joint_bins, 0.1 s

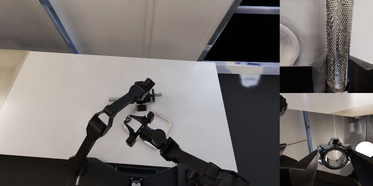R joints 56 83 30 44 -1 -174, 235 46 216, 55 82 -15, -82 56 10, 42. L joints -38 139 116 -50 -10 -135, 443 -4 33, 33 -4 -94, 93 16 32, 18. Camera 58 -8 914, 43 2 -90, 7 -100 1

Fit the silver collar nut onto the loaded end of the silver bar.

128 128 128 128 128 128 0 129 123 122 132 130 128 0
